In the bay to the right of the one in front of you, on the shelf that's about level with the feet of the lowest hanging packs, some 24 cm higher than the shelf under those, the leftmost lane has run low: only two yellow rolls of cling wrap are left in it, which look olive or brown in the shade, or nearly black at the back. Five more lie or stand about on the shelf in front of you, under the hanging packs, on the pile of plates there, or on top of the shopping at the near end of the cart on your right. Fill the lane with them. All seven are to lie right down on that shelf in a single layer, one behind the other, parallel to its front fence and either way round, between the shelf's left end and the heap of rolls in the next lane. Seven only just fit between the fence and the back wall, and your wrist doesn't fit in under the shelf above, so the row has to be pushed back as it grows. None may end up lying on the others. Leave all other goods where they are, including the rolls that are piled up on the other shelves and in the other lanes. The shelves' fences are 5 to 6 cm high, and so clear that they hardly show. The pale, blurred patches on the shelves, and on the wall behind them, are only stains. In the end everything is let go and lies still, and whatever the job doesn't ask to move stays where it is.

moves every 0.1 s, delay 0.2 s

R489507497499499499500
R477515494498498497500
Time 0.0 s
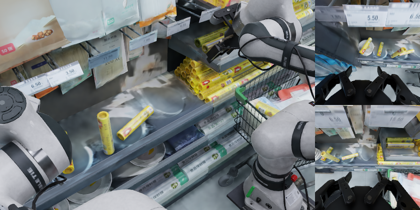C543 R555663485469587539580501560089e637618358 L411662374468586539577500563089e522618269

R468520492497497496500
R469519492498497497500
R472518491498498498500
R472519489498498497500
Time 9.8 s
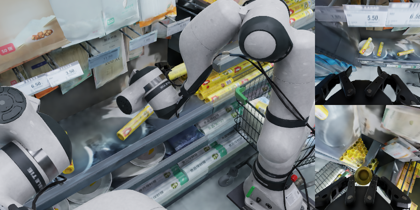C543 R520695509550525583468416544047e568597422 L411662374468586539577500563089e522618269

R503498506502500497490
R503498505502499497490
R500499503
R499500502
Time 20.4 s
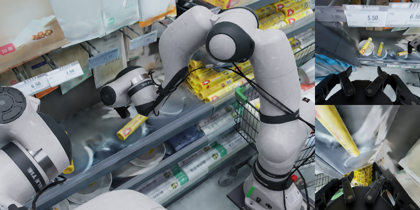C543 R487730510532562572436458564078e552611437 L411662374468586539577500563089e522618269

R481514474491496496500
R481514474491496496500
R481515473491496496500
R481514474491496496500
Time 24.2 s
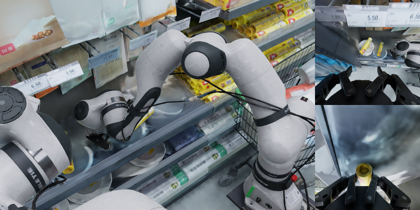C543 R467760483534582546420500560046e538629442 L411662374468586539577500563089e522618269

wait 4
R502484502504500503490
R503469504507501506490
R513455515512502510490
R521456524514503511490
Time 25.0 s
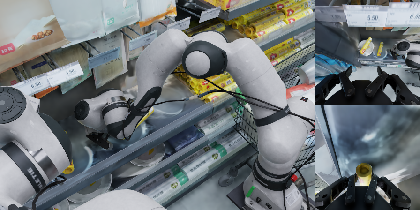C543 R468752485530580551421491561046e542623440 L411662374468586539577500563089e522618269

R528461532515503511490
R527463532515504511490
R527462533515504512490
R528462533515504512490
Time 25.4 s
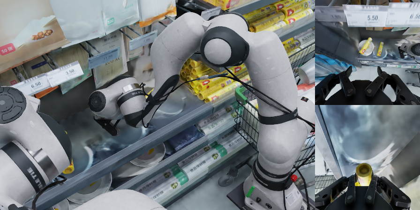C543 R477736496523573564427469561046e552610435 L411662374468586539577500563089e522618269

R530462533514504512490
R528462532514504511490
R528463531514503511490
R529463532514503512490
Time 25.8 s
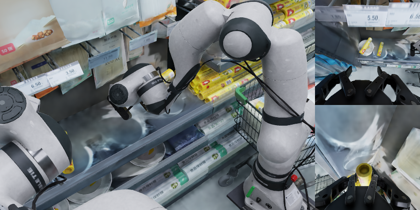C543 R489720510516561577439445556046e563601429 L411662374468586539577500563089e522618269

R529463532513503512490
R528461532513503512490
R523465528511502511490
R520470525509502509490
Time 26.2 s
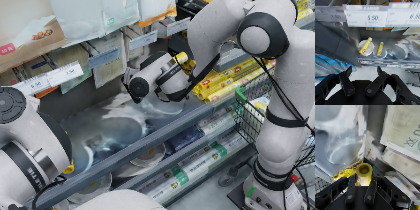C543 R501704524512547587453425547046e573595425 L411662374468586539577500563089e522618269

R511484514505501505490
R502495504
R497502497
hold
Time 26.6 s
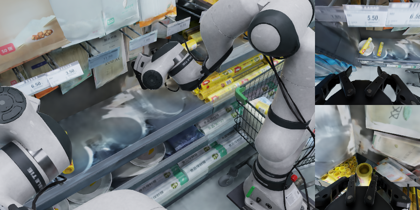C543 R507696530509541591460418541046e578593422 L411662374468586539577500563089e522618269

hold
hold
hold
hold
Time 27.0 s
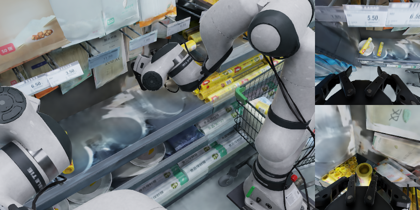C543 R506696530509541591460418541046e578593422 L411662374468586539577500563089e522618269

hold
R511500508501500501490
R521499515503500503490
R529500520503500504490
R527499518503499504490
R525500518502499504490
R526502518501499505490
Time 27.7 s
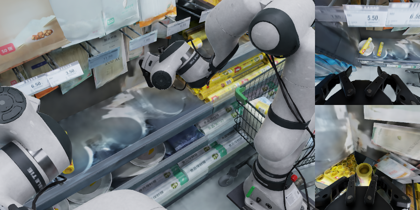C543 R516696538508537593464414537046e581593423 L411662374468586539577500563089e522618269

R527502518501500504490
R527500517501500504490
R526501516501499504490
R527501517501499503490
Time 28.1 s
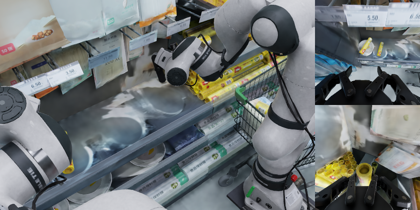C543 R527697546506535593470412536046e583593425 L411662374468586539577500563089e522618269

R526502520502500503490
R522503521502500504490
R511504525502499504490
R504503528502499504490
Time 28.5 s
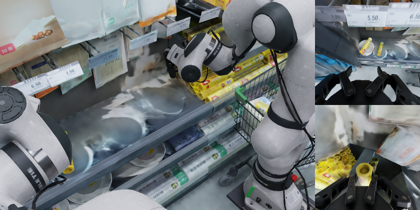C543 R537697554505533594474409533046e584593427 L411662374468586539577500563089e522618269

R493502524502499503490
R490503518502499502490
R494501508501499502519
R498500502501500501519
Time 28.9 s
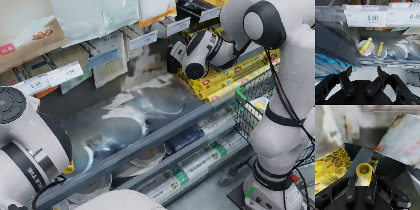C543 R537698564502530595478407530046e582595433 L411662374468586539577500563089e522618269

R501501498500500500519
R500503498500500500512
R493503492
R485501487501501500500
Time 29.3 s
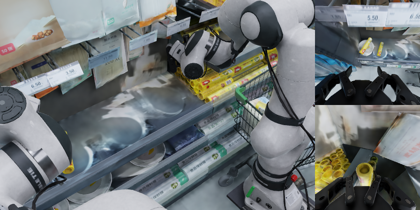C543 R536698564502529596478407529065e581596434 L411662374468586539577500563089e522618269

R480501482
R480500482501502500500
R483500483501502501500
R483498483
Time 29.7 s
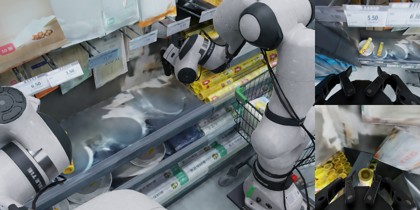C543 R527699558502527596480406527064e579596433 L411662374468586539577500563089e522618269

R490499488500501500461
R498499495500501500461
R504499500500501500463
R503500500499500500474
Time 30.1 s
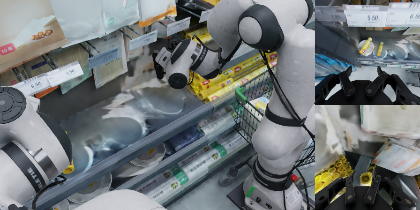C543 R523698555503526596480406526051e578596432 L411662374468586539577500563089e522618269

R512498503500502499484
R523496506501504499494
R529496509501505499500
R526497509501504500500
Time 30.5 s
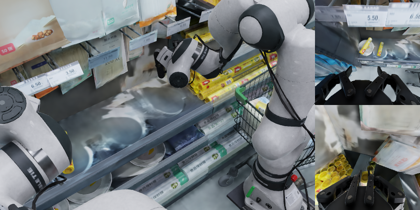C543 R528697557506525597480405526025e578596432 L411662374468586539577500563089e522618269

R515498507
R513500507501502500500
R512501507500502499500
R515501509500503499500
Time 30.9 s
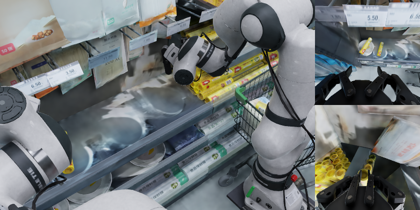C543 R536696560511523597481405525025e580596432 L411662374468586539577500563089e522618269

R510501507
R507501505500501500500
R507502504
R507502505500501500500
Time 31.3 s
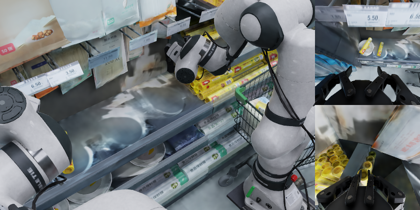C543 R540696563513523596481405525025e580596433 L411662374468586539577500563089e522618269

R506501504
R506501504500501500500
R507501504
R505502503
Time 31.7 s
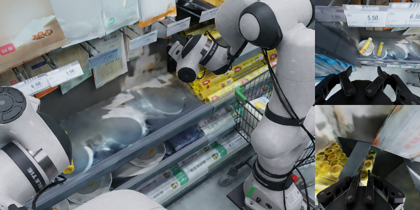C543 R542696565515522596481405525025e580596434 L411662374468586539577500563089e522618269

R502502501
hold
hold
hold
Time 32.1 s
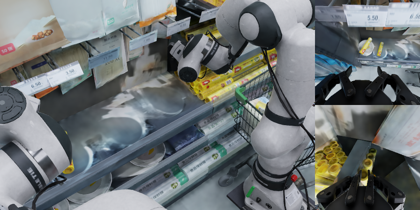C543 R543696565515522596481405525025e580596435 L411662374468586539577500563089e522618269

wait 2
R489501492499500499500
R478501483499500498500
R471503477498498496500
R475505477498497494500
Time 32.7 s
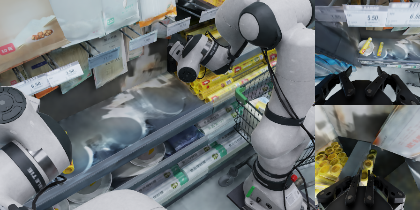C543 R539697563514523596480405526025e579596434 L411662374468586539577500563089e522618269

R478507478497497494540
R476507478497497494540
R474508476497496494540
R476510478497496493540
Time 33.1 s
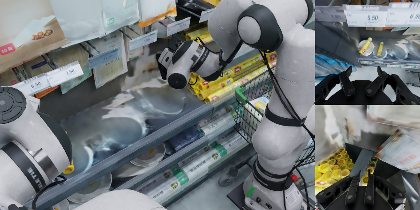C543 R527700553511526596471409528037e577596432 L411662374468586539577500563089e522618269

R477510478497495493531
R476510478497495493522
R476509478497495493512
R476510478496495493500
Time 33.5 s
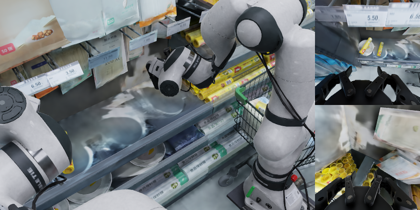C543 R516704544506530595460413529075e574597430 L411662374468586539577500563089e522618269

R475510478497495494500
R476510478497495494500
R476510478497495493500
R476510478497495493500
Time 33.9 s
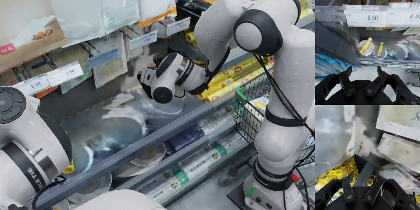C543 R506708534501534594450419530078e571597429 L411662374468586539577500563089e522618269

R476509478497495493500
R477510477496494493500
R476510477496494493500
R476510478497494494500
